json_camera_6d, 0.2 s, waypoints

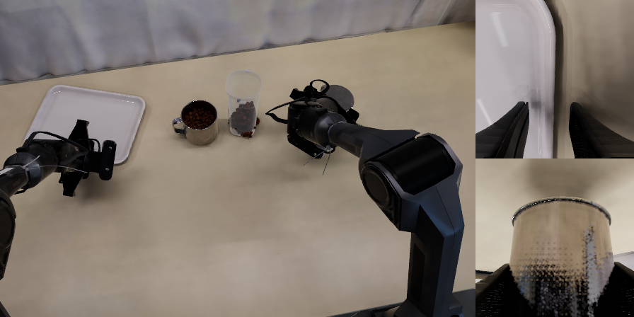R 216 -115 882, 44 -23 87, -80 -53 27, 79. L -350 0 899, -7 1 100, -18 98 -2, 31. Camera 819, 0 -46 -89
{"right": {"position": [0.216, -0.115, 0.882], "rotation": [-0.402, 0.816, 0.416, -0.802, -0.533, 0.270], "gripper": 0.079}, "left": {"position": [-0.350, 0.000, 0.899], "rotation": [0.981, 0.178, 0.070, -0.177, 0.984, -0.023], "gripper": 0.031}}

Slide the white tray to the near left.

{"right": {"position": [0.219, -0.107, 0.900], "rotation": [-0.407, 0.807, 0.427, -0.792, -0.545, 0.276], "gripper": 0.060}, "left": {"position": [-0.350, -0.004, 0.906], "rotation": [0.983, 0.167, 0.072, -0.167, 0.986, -0.009], "gripper": 0.030}}
